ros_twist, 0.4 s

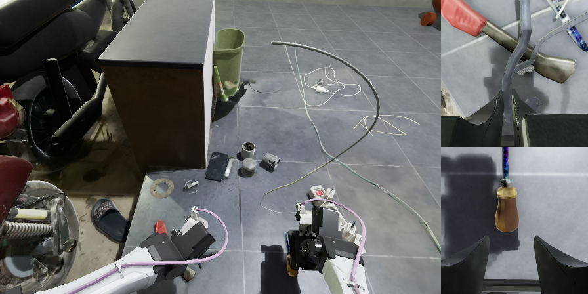R 180 -258 79, 35 0 -94, 1 -100 0, 48. L 172 125 90, 47 11 -88, -37 -88 -31, 8. Camera -44 -3 821, 68 0 -74, 3 -100 3

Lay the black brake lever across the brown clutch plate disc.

right_twist: {linear: {x: 0.019, y: 0.051, z: 0.012}, angular: {x: -0.01, y: 0.02, z: 0.30}}
right_gripper: {position: 0.048}
left_twist: {linear: {x: 0.097, y: 0.042, z: 0.009}, angular: {x: -0.10, y: 0.02, z: -0.08}}
left_gripper: {position: 0.000}
